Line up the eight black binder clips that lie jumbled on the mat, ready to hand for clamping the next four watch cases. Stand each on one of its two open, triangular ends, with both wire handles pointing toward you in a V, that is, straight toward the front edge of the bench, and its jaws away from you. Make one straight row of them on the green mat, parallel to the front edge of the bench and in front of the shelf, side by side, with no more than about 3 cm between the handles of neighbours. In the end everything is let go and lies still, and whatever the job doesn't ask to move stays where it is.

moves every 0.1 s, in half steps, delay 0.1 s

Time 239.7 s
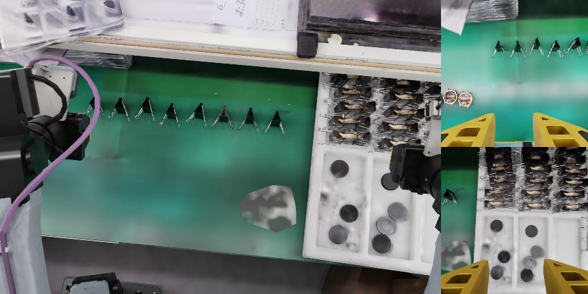C575 R579687298505586550600499491038 L441689312504587549599502490025

L501498494
L501498494
L501498494
L501498494
L501498494
L501498494
L502498496
L502498496
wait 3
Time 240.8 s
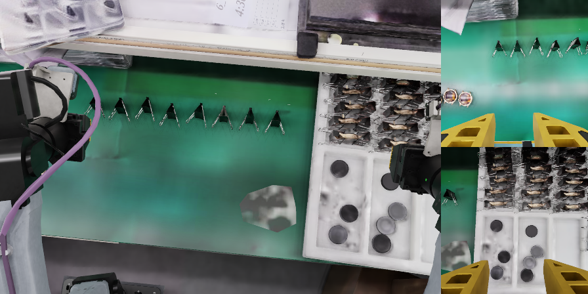C575 R579687298505586550600499491038 L442689311504587549599502490025

hold
hold
hold
hold
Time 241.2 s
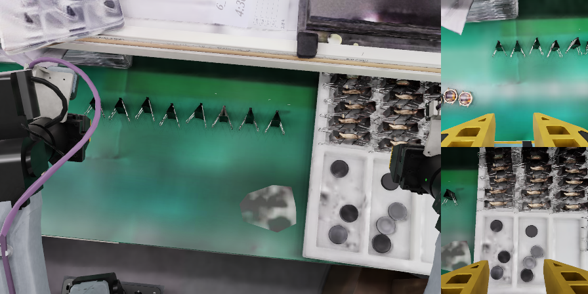C575 R579687298505586550600499491038 L442688311504587549599502490025

done
